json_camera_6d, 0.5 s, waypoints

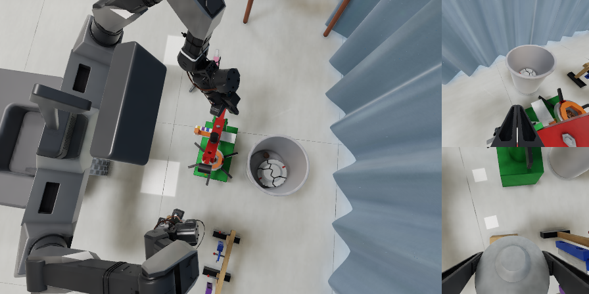R -155 292 844, 6 18 98, 94 33 -12, 84. L 50 -120 775, 54 42 73, -53 84 -9, 0. Camera 1080, 0 -16 -99
{"right": {"position": [-0.155, 0.292, 0.844], "rotation": [0.346, -0.926, 0.151, 0.936, 0.331, -0.119], "gripper": 0.084}, "left": {"position": [0.050, -0.120, 0.775], "rotation": [0.652, 0.345, -0.675, -0.534, 0.841, -0.087], "gripper": 0.000}}

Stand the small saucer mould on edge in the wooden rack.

{"right": {"position": [-0.189, 0.334, 0.916], "rotation": [0.270, -0.765, 0.585, 0.954, 0.292, -0.059], "gripper": 0.043}, "left": {"position": [-0.098, -0.085, 0.799], "rotation": [0.883, 0.172, -0.436, -0.266, 0.950, -0.164], "gripper": 0.000}}
